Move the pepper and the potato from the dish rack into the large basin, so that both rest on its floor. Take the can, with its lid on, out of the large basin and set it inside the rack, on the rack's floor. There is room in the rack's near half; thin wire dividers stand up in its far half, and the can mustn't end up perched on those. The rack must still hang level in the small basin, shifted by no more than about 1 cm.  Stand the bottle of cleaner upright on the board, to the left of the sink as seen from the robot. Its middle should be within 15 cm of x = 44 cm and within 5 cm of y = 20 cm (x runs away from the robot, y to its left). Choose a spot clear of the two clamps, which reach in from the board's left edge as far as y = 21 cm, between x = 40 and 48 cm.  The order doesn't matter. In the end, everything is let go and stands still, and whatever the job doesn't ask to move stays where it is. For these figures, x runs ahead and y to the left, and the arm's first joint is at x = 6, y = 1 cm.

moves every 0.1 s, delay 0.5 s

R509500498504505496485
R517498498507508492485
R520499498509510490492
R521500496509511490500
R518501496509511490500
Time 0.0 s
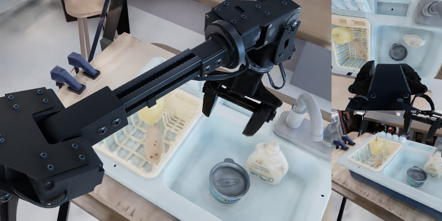C552 R518600323487599495411491545051

R517502498509512489500
R514505499508511490500
R512506500507509491500
R507503501505506493500
R503503503504503495500
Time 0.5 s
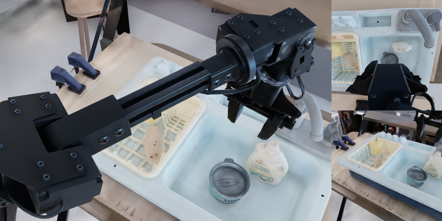C552 R527602322500600508417496556037

R501504504503502496500
R499504505502501497500
R500503504502501498500
R499503505502501498500
R500503505502501497500
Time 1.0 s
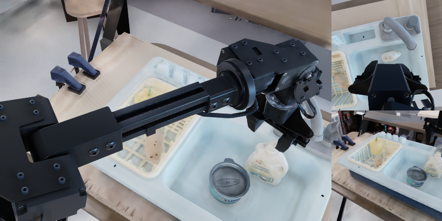C552 R534606321517597517428500569037

R499503505502500497500
R498500505
R498497504
R498496504
R497496504
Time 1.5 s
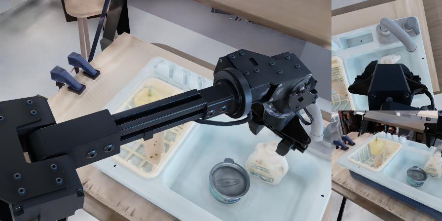C552 R536610322521596519431500573037

R498496504
R498496504
R498497503
R499498502
hold
hold
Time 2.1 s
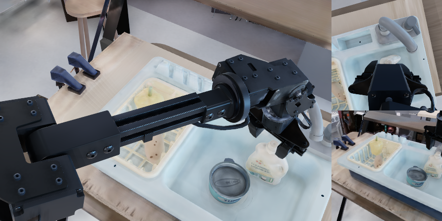C552 R536611322522596520432501573037

hold
R503507498499501500500
R506515497499502499500
R504518499
R500517503499499501500
R500513503
R500511502
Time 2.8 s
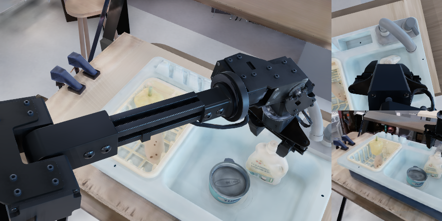C552 R536610322524595521432501573037

R500507501499499501463
R500505500499499501463
R500504499499499501478
R499504499499499501486
R500504499499500501486
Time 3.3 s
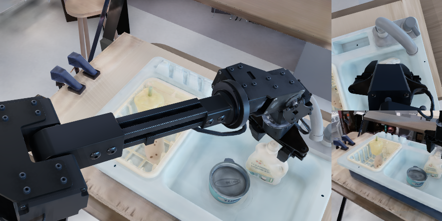C552 R538615323525594521433501574037

R500503500499500501486
R500493499499500500490
R501482498
R502465497
R503448497501501498490
R503464498501501497490
R502484499501501497490
R500494499
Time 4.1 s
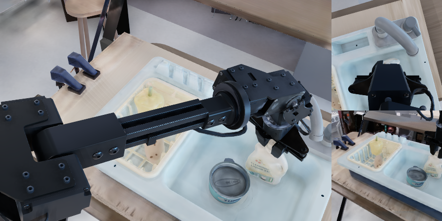C552 R537614323523595520433501574014

R500495499
R500496499
R500496499
R500496500
R500496500
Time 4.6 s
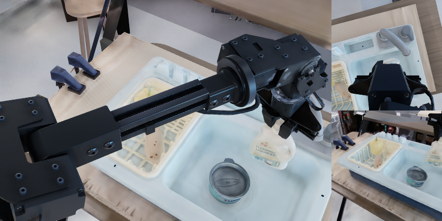C552 R538603323524595521432501574014

R500497500
hold
hold
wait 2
R488497504499499501490
R474495510
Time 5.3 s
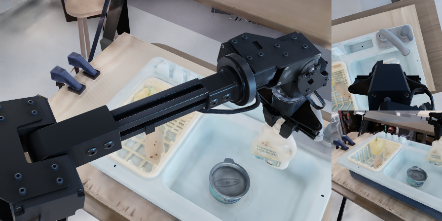C552 R538602323524595520433501574014

R467492513
R463492514500496500490
R462492514500496500490
R463492513
R462494512500497501490
R462495512500497501490
R462496512499497501490
R461496512499496500490
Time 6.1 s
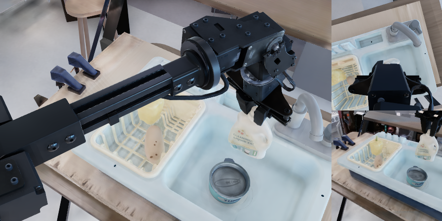C552 R525598327525595520434502575014

R461497512499496500490
R461498512500496501490
R461499512500496501490
R461500511499496501490
R460501512499496501490
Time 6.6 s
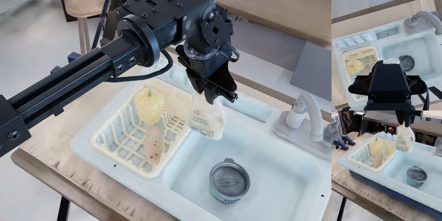C552 R510594333524595520433501574014

R460502512499496501490
R460505512498496501490
R461507513497496501490
R461508512498496501490
R461509512498496501490
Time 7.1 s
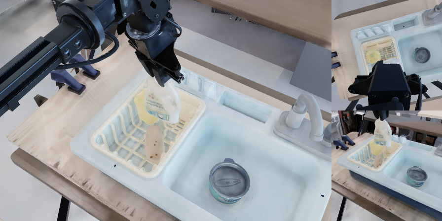C552 R493592339523595520432501573014

R462510513499495500490
R462511514499495500490
R463515514499496501490
R463518512498496501490
R465522511498496500490
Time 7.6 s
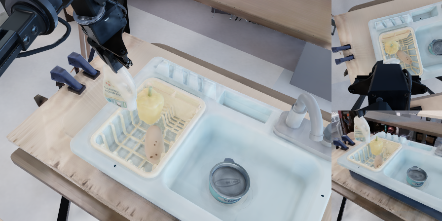C552 R475593346522595521431500572014

R467525512499496500490
R472532509499496500490
R476536507498496500490
R486524504498497500490
R494523501
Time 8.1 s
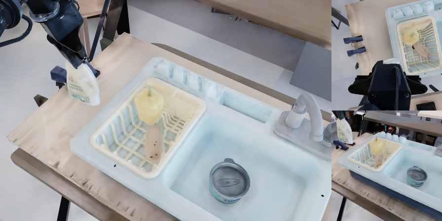C552 R460597351521596520430501571014

R498526501499500500490
R500526500
R499518500
R500515499
R500517499
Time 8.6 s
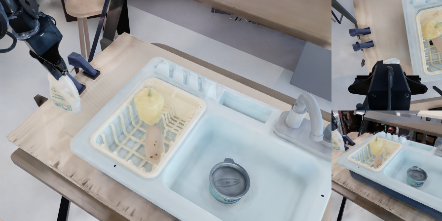C552 R451608356520596520428501569014

R501517499
R500514499
R500514499
R500513499
R500513499
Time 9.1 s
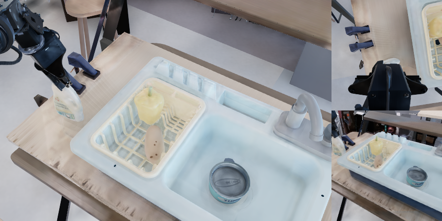C552 R450616356520596520428501569014

R500513499
R500510499
R500507498
R500506499
R500506499
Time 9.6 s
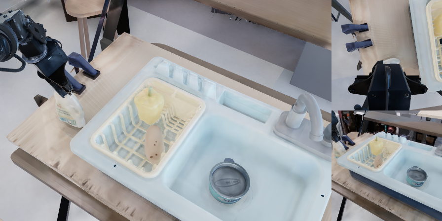C552 R450621356520596519428501569014

R500505499
R499505499
R499504499
R501504499
R501503499
R500503499
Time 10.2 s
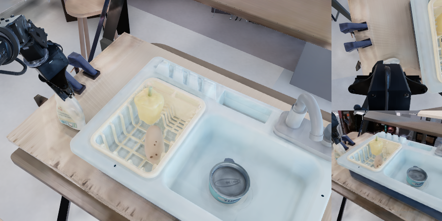C552 R450622356520596519428501569014

R500503499
R500502500
R499502500500500501521
R500502500500500500521
R500503498499500500515
R500496501
R499496501
R500497501
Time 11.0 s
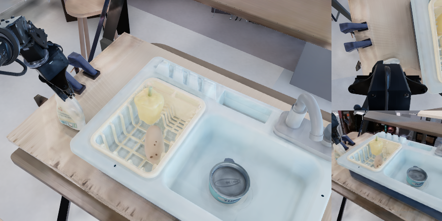C552 R450622356520596521427500569017

R500497501
R498487501
R496477501501499501500
R504470499501495498500
R513468495500492496500
R522474490499490495509
R527480486498489495509
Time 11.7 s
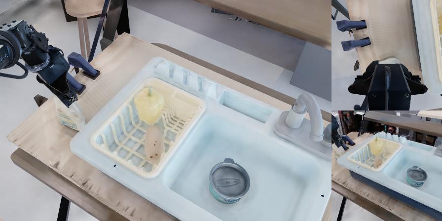C552 R450624356520596518427502569033

R532486484498488494505
R535490484499488494500
R535494483498488494500
R536496483498488494500
R536500484499487494500
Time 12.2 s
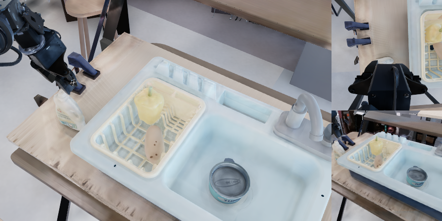C552 R454611353522595520418507556041

R535503483499488494500
R534507483498489494500
R533510484498489494500
R529514487498490495500
R523516490498493496500
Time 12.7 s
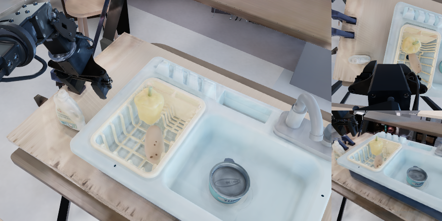C552 R469610344526594522407518531041

R518515492497495496500
R511509495498497498500
R507510498
R506512499499498499500
R505513498498497499500
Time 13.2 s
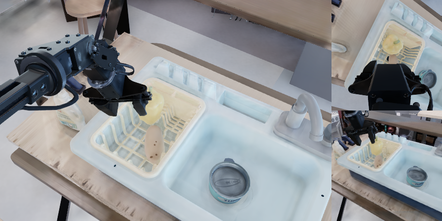C552 R482614337530592525405528512041

R504511498498497499500
R504509498
R504509498499498499500
R504509498
R504509498499498499500
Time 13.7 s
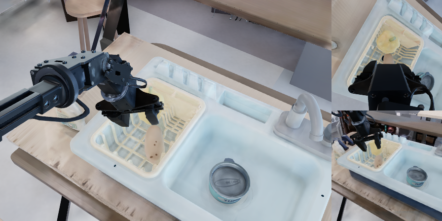C552 R486619336531592525405530507041

R504505499
R502503499
R501502499
R502502499
R501502499
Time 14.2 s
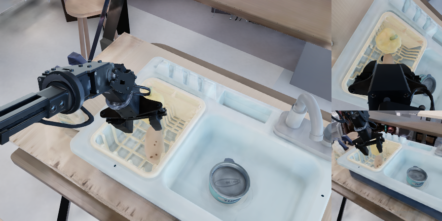C552 R487623336531591526405531505041

R501501499
hold
R501501499
hold
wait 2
R505510499
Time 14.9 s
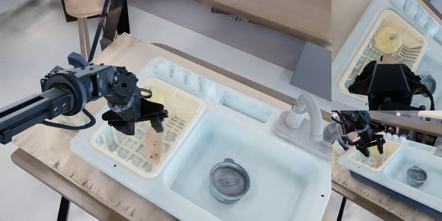C552 R487624335531592525405531504041

R509520499
R508522497
R506518497
R503510499
R502507499
R501503500500501500460
R500501500500501500460
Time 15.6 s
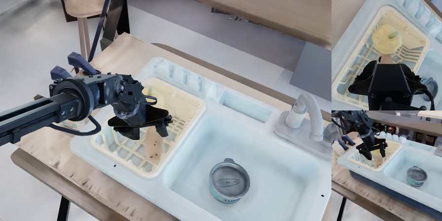C552 R490628335532591526405532503041

R500501500500501500470
R500500500500500500471
R499500500500500501471
R499501500500501501471
R499490501
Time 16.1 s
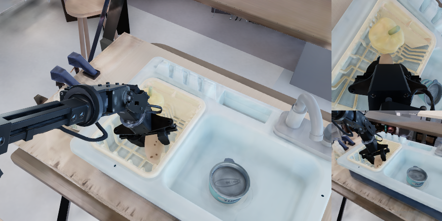C552 R491632335532591525405532503029

R500480502501500500490
R498463503
R497448504502498500490
R498461505504498499490
R499483504503499499490
R499495502
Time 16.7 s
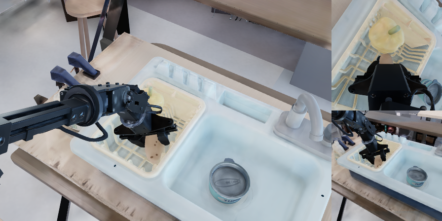C552 R491631334531592523405532503029

R499496502
R499496502
R499496501
R499498501
hold
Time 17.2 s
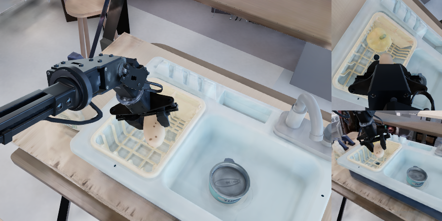C552 R491619335532591526405532503029

hold
hold
hold
R511496492
R522492483499501500490
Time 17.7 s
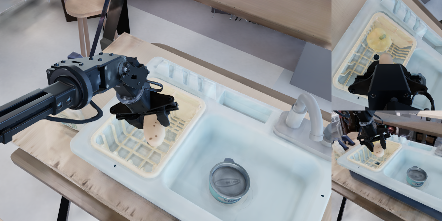C552 R491618335532591525405532503029

R529491478500503499490
R532491476501503499490
R532495475501504500490
R533496475500504500490
R533498475500503500490
R533498475500503500490
R533499474500504499490
R532501474500503500490
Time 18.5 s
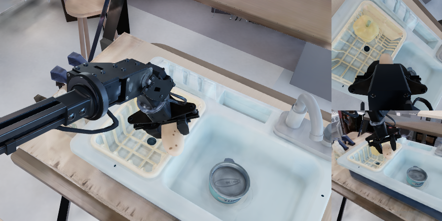C552 R500616328530592526405532498029

R532503475
R533505476500504500490
R532509476499503500490
R532511477
R529518480500503500490
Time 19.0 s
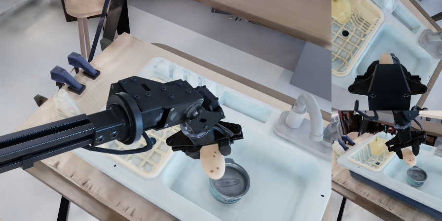C552 R515613316531591527406533498029

R525524481500503501490
R517528487
R510527492
R504524496
R501517497
